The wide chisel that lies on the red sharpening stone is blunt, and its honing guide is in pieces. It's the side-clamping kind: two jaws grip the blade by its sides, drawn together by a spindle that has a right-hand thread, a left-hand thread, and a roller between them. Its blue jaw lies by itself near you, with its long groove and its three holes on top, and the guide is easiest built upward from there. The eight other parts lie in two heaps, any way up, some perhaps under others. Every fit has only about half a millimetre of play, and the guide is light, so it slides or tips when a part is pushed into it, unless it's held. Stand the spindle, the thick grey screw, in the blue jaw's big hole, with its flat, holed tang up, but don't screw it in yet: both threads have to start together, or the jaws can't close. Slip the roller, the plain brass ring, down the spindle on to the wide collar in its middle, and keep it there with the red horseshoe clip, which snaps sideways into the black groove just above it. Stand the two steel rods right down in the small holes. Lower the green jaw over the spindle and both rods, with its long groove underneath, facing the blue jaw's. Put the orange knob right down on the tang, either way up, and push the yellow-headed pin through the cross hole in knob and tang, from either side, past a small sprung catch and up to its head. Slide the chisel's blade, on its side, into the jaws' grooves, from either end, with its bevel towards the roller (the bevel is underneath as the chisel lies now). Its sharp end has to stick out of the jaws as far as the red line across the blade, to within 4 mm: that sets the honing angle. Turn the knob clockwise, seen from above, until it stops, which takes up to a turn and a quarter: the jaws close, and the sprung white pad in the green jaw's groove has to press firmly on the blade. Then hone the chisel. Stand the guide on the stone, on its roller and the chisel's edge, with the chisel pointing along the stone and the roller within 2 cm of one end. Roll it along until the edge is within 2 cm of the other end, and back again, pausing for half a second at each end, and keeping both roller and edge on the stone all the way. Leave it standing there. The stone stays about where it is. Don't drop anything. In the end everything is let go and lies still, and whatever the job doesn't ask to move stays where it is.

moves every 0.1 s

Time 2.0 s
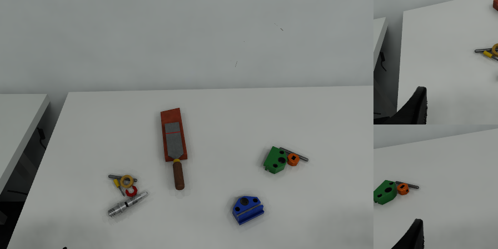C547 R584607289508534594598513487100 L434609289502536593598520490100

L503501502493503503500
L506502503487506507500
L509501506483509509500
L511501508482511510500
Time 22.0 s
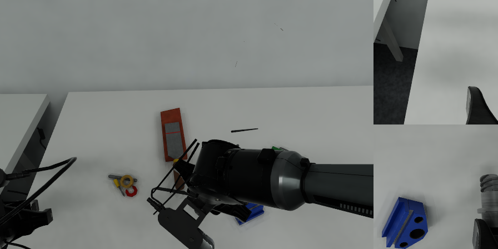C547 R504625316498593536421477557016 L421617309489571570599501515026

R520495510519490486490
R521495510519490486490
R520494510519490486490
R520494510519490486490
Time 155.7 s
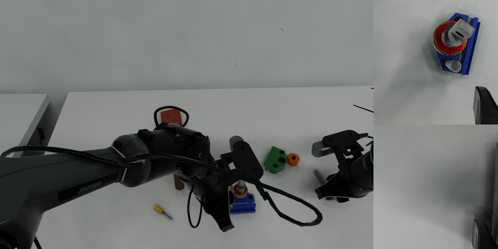C547 R572645326491597523596502529017 L512629314534594510527500404015

R501500502
R501500502
R501500502
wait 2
R503491498503499498505
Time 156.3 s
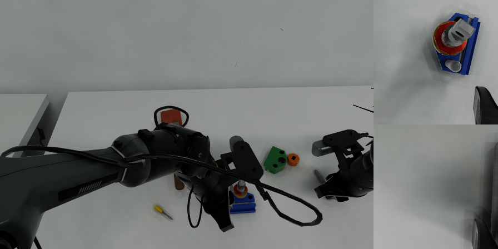C547 R572645326492597524596501528018 L512629314534594510527500404015

R505482495506498495505
R506482495511497493500
R505485496516496492500
R504489497519495495500
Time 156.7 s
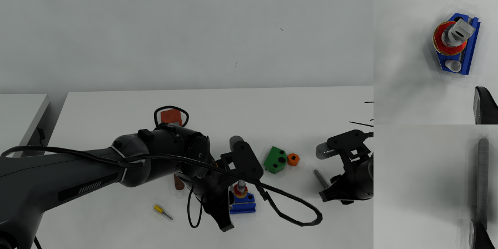C547 R574642325498594535595492529021 L512629314534594510527500404015

R503490499521495499500
R502490499520496505500
R502490499519498510500
R501490499515500515500
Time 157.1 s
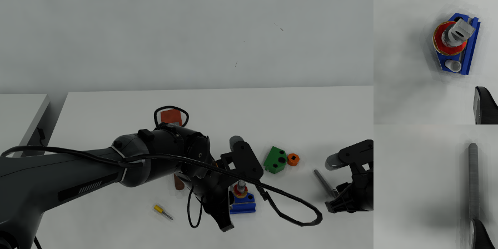C547 R575641325493585553595490529021 L512629314534594510527500404015

R499490498512500518500
R498491498508500513500
R499493498504500507500
R500496498
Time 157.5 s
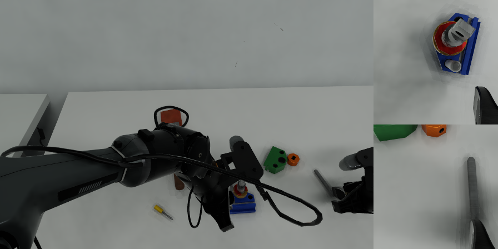C547 R574639325482578560596501528022 L512629314534594510527500404015

R501497497
R501497497
R501497498
R501497498
